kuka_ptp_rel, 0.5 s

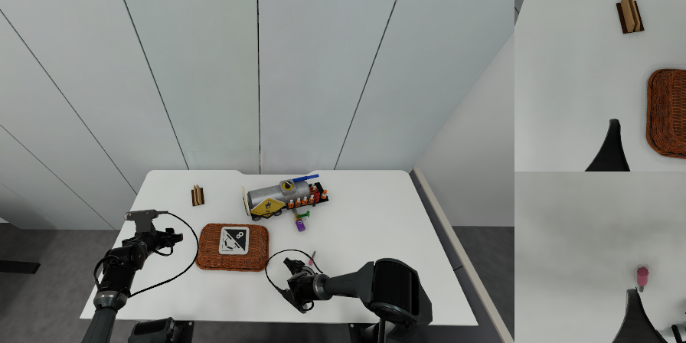R joints 67 104 -39 -51 44 -35, 193 -135 79, 41 -26 -87, 62 78 6, 38. L joints 8 53 -36 -3 37 2, 257 343 256, 61 7 -79, 12 -99 0, 60. Camera -60 24 955, 63 2 -77, 1 -100 -2

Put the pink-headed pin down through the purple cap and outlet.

R: PTP_REL {A1 -2.68, A2 5.88, A3 2.13, A4 -13.13, A5 -2.82, A6 6.68}
R: GRIP(37.6)
L: GRIP(60.5)
